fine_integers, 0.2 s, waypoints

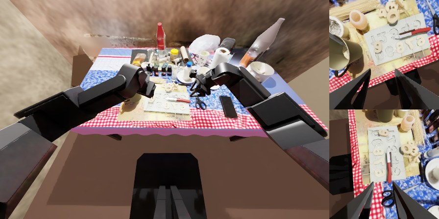R 557 -126 147, 9 54 -84, 99 -17 0, 42. L 535 116 166, 28 -13 -95, -42 -91 0, 54. Base. Camera 217 28 546, 50 0 -87, 0 -100 0
55665,-12559,14729,-20712,-17430,-6145,4203,53511,11641,16571,29696,-6499,4656,5418,0,0,0

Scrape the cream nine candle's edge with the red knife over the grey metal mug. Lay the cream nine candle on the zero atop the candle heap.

55664,-12553,14728,-20693,-17448,-6142,4193,53520,11618,16557,29698,-6496,4639,5425,934,152,0
